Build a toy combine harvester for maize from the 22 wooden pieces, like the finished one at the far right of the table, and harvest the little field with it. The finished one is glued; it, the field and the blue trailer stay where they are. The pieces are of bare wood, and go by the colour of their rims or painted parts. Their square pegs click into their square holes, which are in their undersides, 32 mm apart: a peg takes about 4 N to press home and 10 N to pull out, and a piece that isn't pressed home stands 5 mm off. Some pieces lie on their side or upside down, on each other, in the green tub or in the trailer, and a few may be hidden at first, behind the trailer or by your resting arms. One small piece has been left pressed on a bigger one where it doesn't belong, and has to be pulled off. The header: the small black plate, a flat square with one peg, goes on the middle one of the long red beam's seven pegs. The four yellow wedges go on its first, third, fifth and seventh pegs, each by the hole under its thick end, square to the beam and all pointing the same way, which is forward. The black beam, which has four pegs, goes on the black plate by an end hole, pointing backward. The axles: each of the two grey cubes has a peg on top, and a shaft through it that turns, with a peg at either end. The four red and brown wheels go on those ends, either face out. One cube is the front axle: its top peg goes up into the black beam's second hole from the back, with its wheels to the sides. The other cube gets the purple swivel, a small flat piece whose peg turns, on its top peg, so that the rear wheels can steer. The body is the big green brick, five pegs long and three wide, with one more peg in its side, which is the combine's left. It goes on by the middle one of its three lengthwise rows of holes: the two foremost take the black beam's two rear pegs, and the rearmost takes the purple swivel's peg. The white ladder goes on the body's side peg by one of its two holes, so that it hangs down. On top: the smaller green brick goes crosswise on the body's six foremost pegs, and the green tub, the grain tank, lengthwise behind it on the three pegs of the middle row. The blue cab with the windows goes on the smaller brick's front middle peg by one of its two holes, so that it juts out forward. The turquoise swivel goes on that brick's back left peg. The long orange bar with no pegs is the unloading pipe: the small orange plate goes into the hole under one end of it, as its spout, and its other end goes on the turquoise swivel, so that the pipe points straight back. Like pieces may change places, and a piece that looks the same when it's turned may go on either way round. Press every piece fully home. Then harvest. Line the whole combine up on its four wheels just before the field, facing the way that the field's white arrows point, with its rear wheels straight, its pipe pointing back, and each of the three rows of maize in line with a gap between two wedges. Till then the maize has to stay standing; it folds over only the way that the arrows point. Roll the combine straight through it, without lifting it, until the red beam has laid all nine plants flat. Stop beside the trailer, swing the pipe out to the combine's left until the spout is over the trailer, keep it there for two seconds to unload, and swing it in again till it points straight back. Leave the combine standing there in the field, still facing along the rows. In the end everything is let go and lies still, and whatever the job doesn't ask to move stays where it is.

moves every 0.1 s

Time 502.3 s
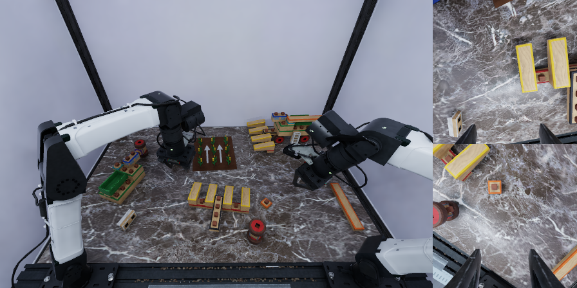C540 R557616345475591532579499561042 L465621364499599511595504470057

L425509463493518502500
L431521459492517501500
L434527458493517500500
L437536460494512499500
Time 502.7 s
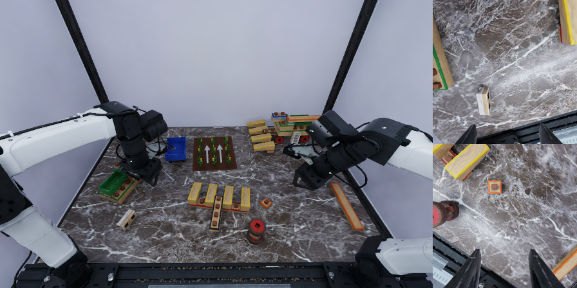C540 R557616345475591532579499561042 L438624350498600504591504458057

L440543463495508498500
L448549471495501498500
L455552478496497498500
L473547487497498498500
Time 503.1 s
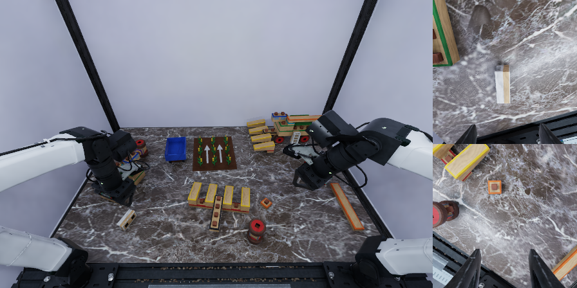C540 R557616345475591532579499561042 L419636341498600501592502461057

L486542492
L498528497499502497500
L502519498499503497500
L502512497499502498500
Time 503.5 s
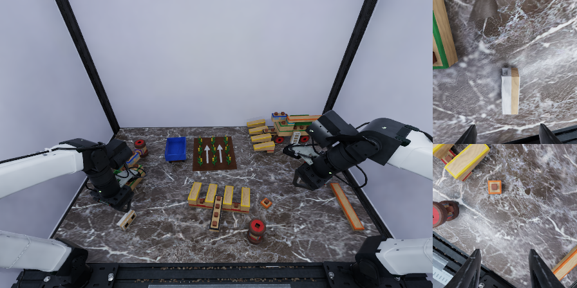C540 R557616345475591532579499561042 L417643342499600502592502462057

L501511494497502499500
L500511491496502500500
L499511490496502500500
L499510491496501500500
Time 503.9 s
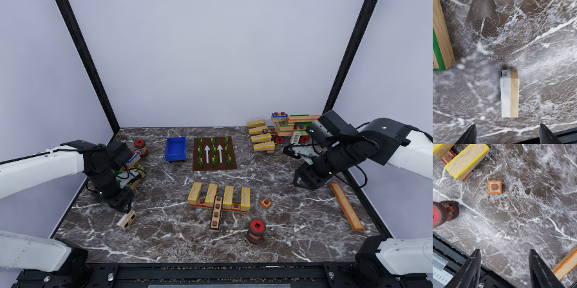C540 R557616345475591532579499561042 L417644341499600501592501461057

L500506494
L501503498
hold
hold
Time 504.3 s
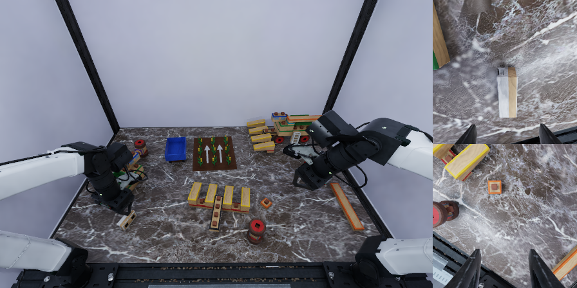C540 R557616345475591532579499561042 L417645340500600500592500461057

hold
hold
L499512499
L499523499
L500532499
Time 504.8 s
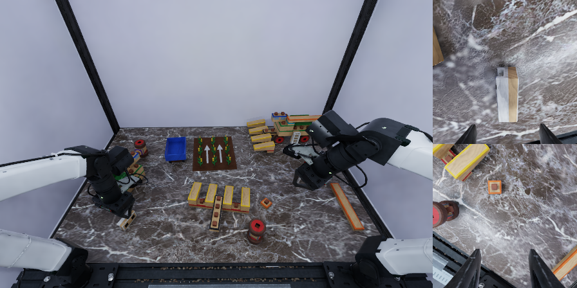C540 R557616345475591532579499561042 L417650338499600498592500461057

L502535503
L503527507503500499500
L504521509504500498500
L504510510504500498500
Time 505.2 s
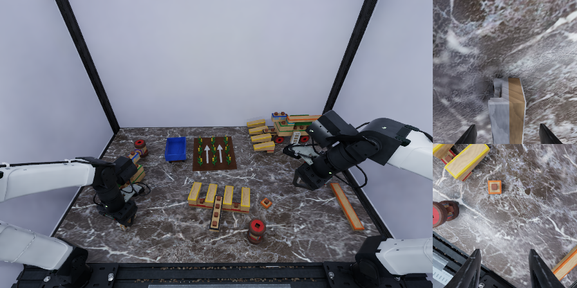C540 R557616345475591532579499561042 L416659338499600497592500461057

L503504508504500498500
L502501506
L501500504
L501499502
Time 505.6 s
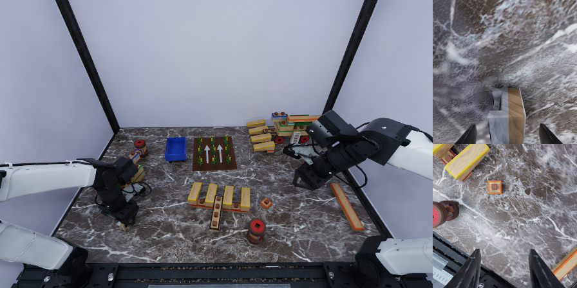C540 R557616345475591532579499561042 L417659339500600499592500460057

L500499502
hold
hold
R493487503501497502540 L500499501500500500460
R485474506503495503540 L500499501500500500460
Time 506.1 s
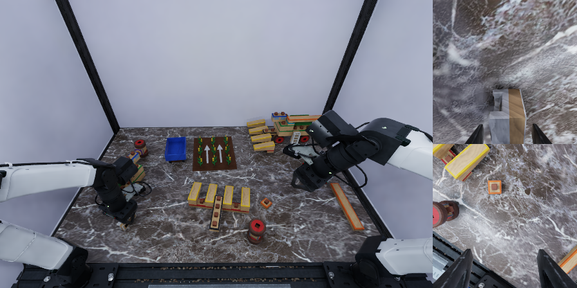C540 R557615345475591533579499562069 L417659339500600499592500460034

R471456510506490506532 L500499501500500500460
R459444512508486508509 L500499501500500500477
R446453511510482511505 L500499501500500500478
R436465510512479512500 L500499501500500500478
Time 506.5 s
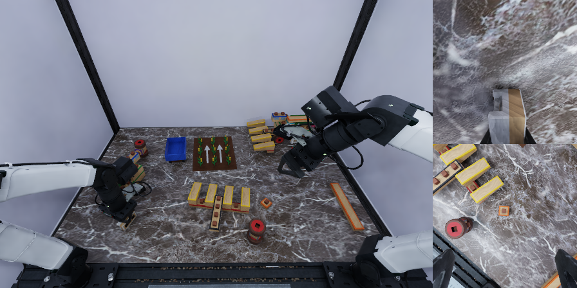C540 R547601350466586538573498569089 L417659339500600499592499460024

R428478506513476513500 L501483501
R421474507516475517500 L502467502
R416466505518474521500 L511445510502499496490
R413462502520474523500 L519431514503498493490
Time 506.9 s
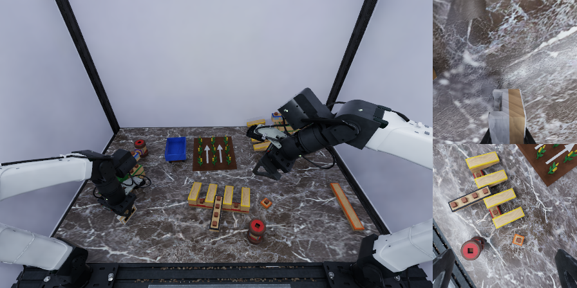C540 R525599349448578535552496585089 L419650343503600502592499460024

R413458495520474524500 L523425510501496490490
R414456490520474525500 L524425502498495489490
R421458488519477524500 L534433497496495484490
R429460488517480523500 L544439496496494480490
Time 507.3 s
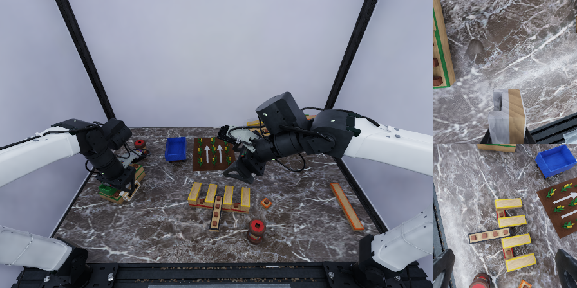C540 R502594345429563530531490594089 L427627349516598508592488463024

R443469495513486519500 L558453499494494473490
R455477502509491515500 L569464503493493468490
R470480506506495511500 L577468506491494465490
R480480505505497509500 L582464509492495462490
